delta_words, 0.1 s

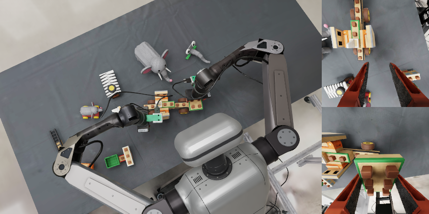R 158 1132 269, -6 99 -11, 99 7 13, 63. L -64 1107 170, 25 97 7, 5 6 -100, 44. Camera 1281, 0 98 21, 100 0 0

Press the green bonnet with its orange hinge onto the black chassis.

R left 13 up 1 cw 1 tipright 1 close 12 L right 0 open 1
